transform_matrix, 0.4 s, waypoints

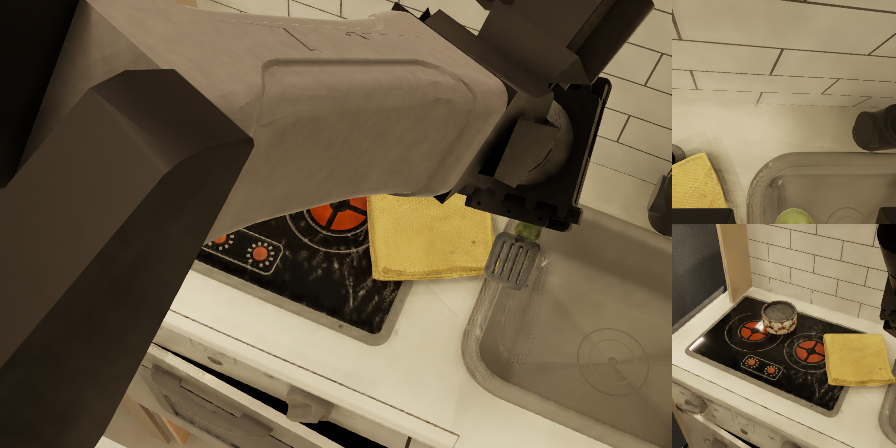R 418 -181 146, 54 -21 -81, -2 -97 24, 18. Camera 92 -169 675, 43 19 -88, 41 -91 0
matrix: 0.838 -0.024 0.545 0.418 0.110 -0.971 -0.211 -0.181 0.534 0.237 -0.812 0.146; gripper: 0.018

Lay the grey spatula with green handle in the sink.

matrix: 0.829 0.277 0.486 0.406 0.365 -0.926 -0.096 -0.219 0.424 0.257 -0.869 0.121; gripper: 0.005
